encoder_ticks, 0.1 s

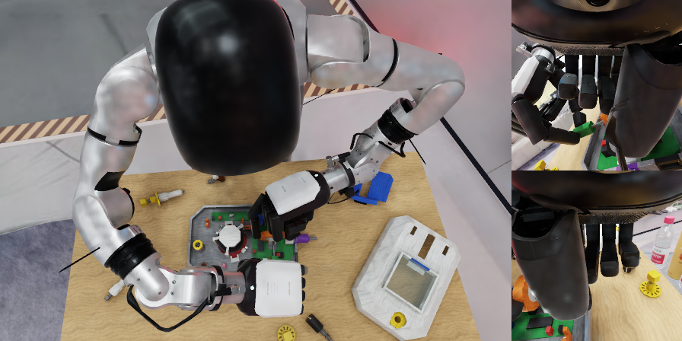R joints -92 -49 50 20 -37 -44 21, 239 43 234, -25 2 -97, 11 99 -1, 13, tips 4 96 210, -9 156 198, -14 78 131, -32 80 122, -51 87 115. L joints -41 74 -64 -11 92 24 46, 166 50 237, 24 -23 -94, 11 97 -20, 50, tips -54 -80 191, -71 -184 184, -50 -79 119, -66 -79 108, -83 -84 96. Camera 295 -6 895, -39 5 -92, 13 99 0
996,1495,2619,2275,1621,1546,2287,13,4,96,210,-9,156,198,-14,78,131,-32,80,122,-51,87,115,1577,2885,1322,1926,3097,2327,2574,50,-54,-80,191,-71,-184,184,-50,-79,119,-66,-79,108,-83,-84,96

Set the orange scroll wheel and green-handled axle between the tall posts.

1011,1483,2616,2245,1627,1564,2294,0,4,96,210,-9,156,198,-14,78,131,-32,80,122,-51,87,115,1577,2885,1322,1926,3097,2327,2574,27,-54,-79,191,-71,-183,185,-50,-79,119,-66,-79,108,-83,-84,96
